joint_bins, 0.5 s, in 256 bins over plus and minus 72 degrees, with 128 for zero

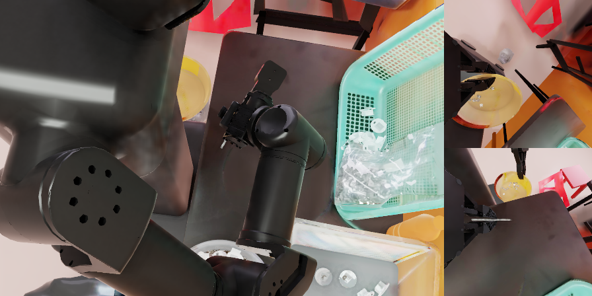R joints -45 -17 84 -104 -97 71 -41, 156 75 50, -16 28 -95, 91 -33 -25, 3. L joints 72 19 -11 -93 56 -22 -3, -80 285 -68, 53 0 -85, 54 -77 34, 7. Camera 178 -295 990, -4 32 -95, 99 13 0

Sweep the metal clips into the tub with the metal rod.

116 122 139 122 143 128 144 0 156 139 129 97 128 121 138 0
